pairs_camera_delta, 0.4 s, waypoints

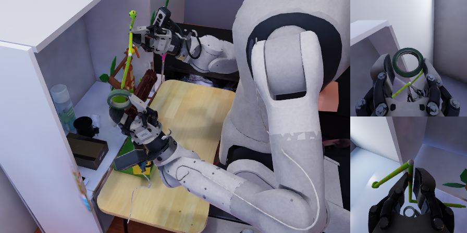R -125 -244 913, -92 -20 -34, -39 60 70, 9. L -124 -31 732, -58 -70 -41, 80 -39 -46, 57. Camera 957, 0 -73 -69

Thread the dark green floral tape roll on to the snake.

R: position x=-2 y=-13 z=-8 rotation rx=-6.4 ry=-1.1 rz=-2.5 grip=-9 | L: position x=-4 y=-16 z=+13 rotation rx=+6.6 ry=+2.5 rz=+0.7 grip=-40
